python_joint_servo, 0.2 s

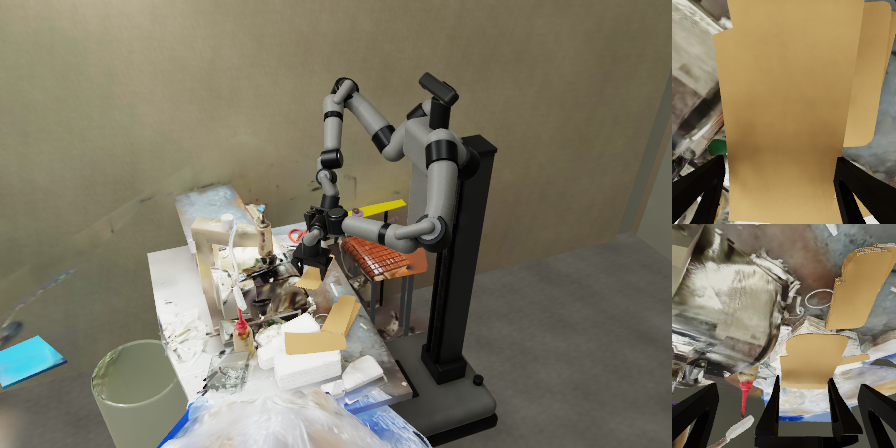R joints 48 139 75 -145 -53 -25 -20, 352 -27 214, 37 41 -83, -75 66 0, 89. L joints -41 44 -56 -113 -37 14 -83, 424 91 164, 1 -1 -100, -78 62 -1, 67. Camera 812 1451 1320, -27 -78 -56, -95 32 0
right.servo_j([0.830, 2.430, 1.301, -2.537, -0.927, -0.442, -0.350])
right.gripper.move(0.089)
left.servo_j([-0.708, 0.770, -0.978, -1.980, -0.641, 0.247, -1.446])
left.gripper.move(0.067)

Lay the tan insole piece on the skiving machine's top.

right.servo_j([0.820, 2.448, 1.290, -2.542, -0.919, -0.422, -0.356])
left.servo_j([-0.720, 0.761, -0.967, -1.978, -0.639, 0.231, -1.445])
left.gripper.move(0.061)
